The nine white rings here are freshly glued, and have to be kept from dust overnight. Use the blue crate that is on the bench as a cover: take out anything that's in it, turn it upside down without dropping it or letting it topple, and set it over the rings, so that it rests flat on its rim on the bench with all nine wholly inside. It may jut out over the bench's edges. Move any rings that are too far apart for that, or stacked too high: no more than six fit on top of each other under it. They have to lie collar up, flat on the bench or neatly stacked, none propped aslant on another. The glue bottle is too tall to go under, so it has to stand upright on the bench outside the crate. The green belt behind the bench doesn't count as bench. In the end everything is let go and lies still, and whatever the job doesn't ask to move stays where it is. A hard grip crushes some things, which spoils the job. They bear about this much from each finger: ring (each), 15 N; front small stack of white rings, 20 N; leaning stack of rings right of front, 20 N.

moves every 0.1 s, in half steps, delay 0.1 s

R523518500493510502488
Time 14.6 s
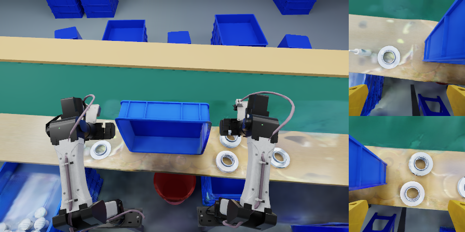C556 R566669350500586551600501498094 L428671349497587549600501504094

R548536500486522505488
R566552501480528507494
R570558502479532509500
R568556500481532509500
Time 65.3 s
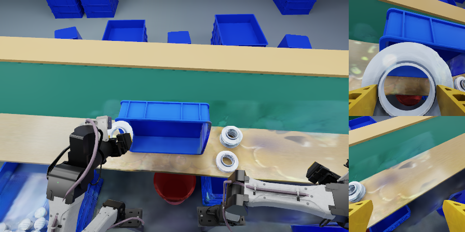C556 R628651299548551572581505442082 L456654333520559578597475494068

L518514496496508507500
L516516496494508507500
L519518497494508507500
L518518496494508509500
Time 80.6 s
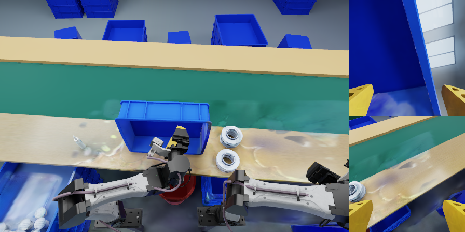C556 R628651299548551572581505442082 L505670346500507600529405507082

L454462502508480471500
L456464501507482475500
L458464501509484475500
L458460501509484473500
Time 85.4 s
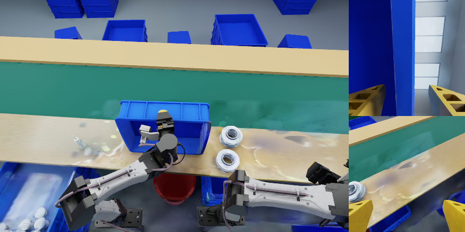C556 R628652299548551572581505442082 L492663363482501598501400502050

hold
L500502500500500500460
L500502500500500500460
L500502500498500499470
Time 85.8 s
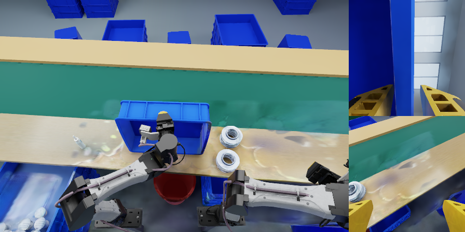C556 R628652299548551572581505442082 L492663363482501598501400501022

L500502500500500500487
L500500500500500500488
L500502500500500500488
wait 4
L497472497506500491490
L495442495511500482490
L489414493514500479490
L486386490517500476490
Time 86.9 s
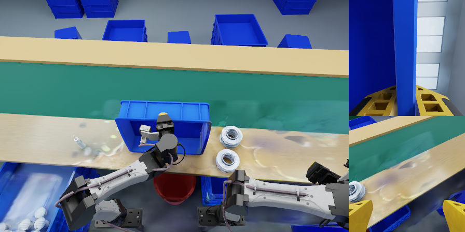C556 R628652299548551572581505442082 L492663363482501598500400502013

L490358489520502472490
L494336490521504468490
L491348487523504467490
L505352489525510459490
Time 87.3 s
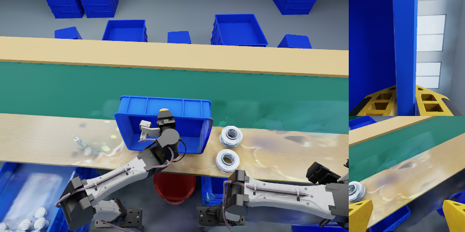C556 R628652299548551572581505442082 L493655364483502598502400502013

L519360491525516459490
L537356491528522456490
L548350490532528451490
L557352486533532447490
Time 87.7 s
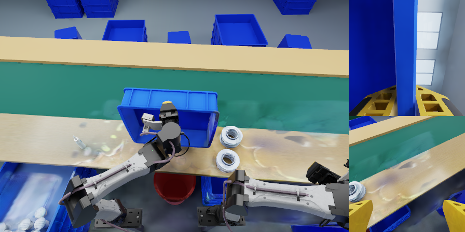C556 R628652299548551572581505442082 L498647366487499599496400498013

L565352482536538443490
L568354479536540441490
L568354477536542441490
L569354475536544441490
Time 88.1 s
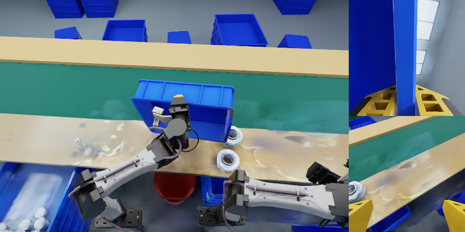C556 R628652299548551572581505442082 L511640369501492600484402492013

L539362471530536448490
L538356467533536447490
L514358462530528450490
L497360464527520451490
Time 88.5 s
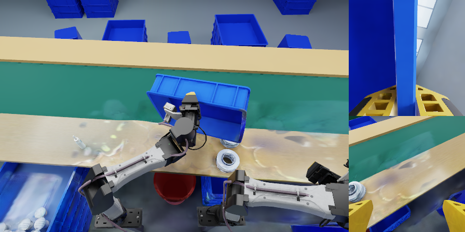C556 R628652299548551572581505442082 L523639370514486598477403490013

L482362460523516454490
L473362462523512454490
L469360463523512454490
L469362461523512454490
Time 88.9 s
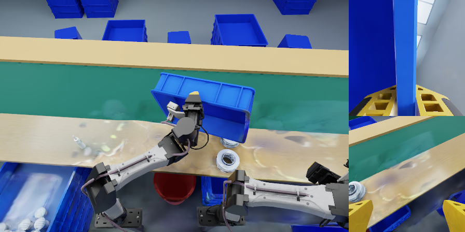C556 R628652299548551572581505442082 L525638370517485597475404489013

L500362463527522451490
L530372467529532452490
L561398473530540458490
L589440484529544470490
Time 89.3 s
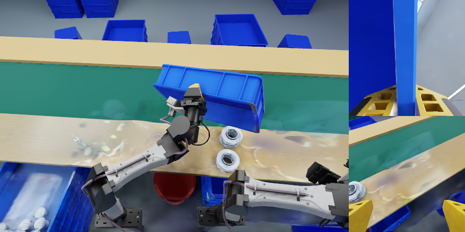C556 R628652299548551572581505442082 L525625368518472594459411481013

L612482493525544484490
L621506495525544492490
L618510492527544493490
L607498487530544489490
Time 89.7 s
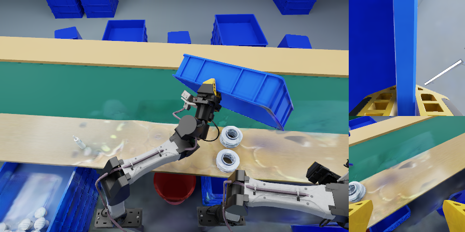C556 R628652299548551572581505442082 L538619367529456585443421478013

L593486479533544486490
L580476472534542482490
L571480467533540484490
L566492468532536488490
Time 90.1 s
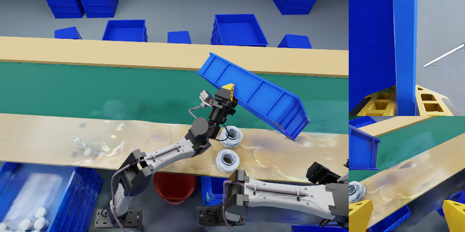C556 R628652299548551572581505442082 L558626368545444570437425480013

L564508471529532491490
L562522477528530495490
L557534480526526497490
L550538482524522496490
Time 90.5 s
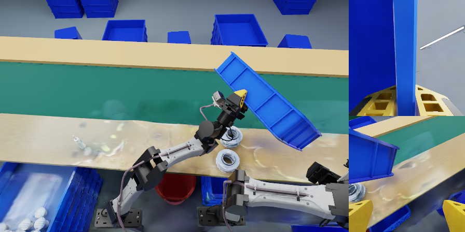C556 R628652299548551572581505442082 L571632365555434552433429481013

L539538486522516496490
L528536489520512493490
L512536493517506490490
L501536498511502489490
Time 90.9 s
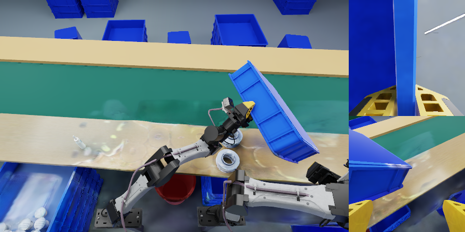C556 R628652299548551572581505442082 L581646363564432536433428483013

L494538507505496491490
L490542516500492492490
L497544526494488498490
L505546535490486506490
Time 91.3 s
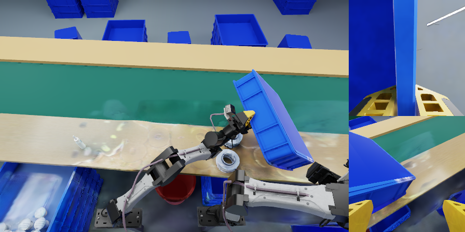C556 R628652299548551572581505442082 L585658361566431529432428484013

L501530533490484506490
L501530533490484506490
L498526532490484506490
L496524532490484506490
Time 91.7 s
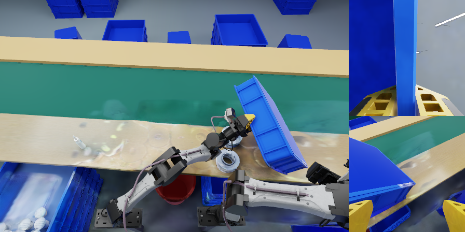C556 R628652299548551572581505442082 L588666362571437531437423487013

L496524532492482506490
L494526529493482504490
L494528529493482504490
L492528529493482504490
